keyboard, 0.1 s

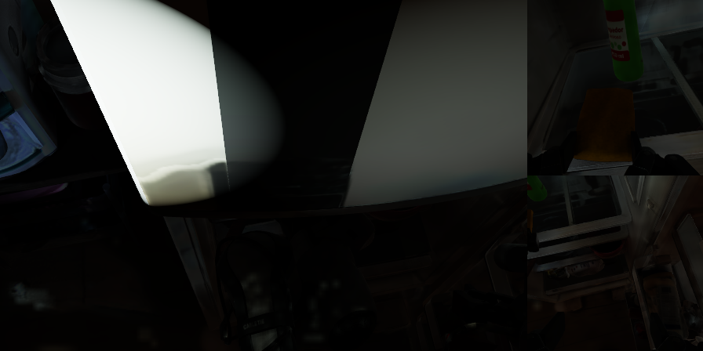R 306 835 190, 3 88 48, 100 0 -6, 89. L 39 1029 429, -21 53 82, 97 18 13, 61. Camera 1091, 0 92 39, 100 0 0

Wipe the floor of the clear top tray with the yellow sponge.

L> d1 r1 s3 e1 x40
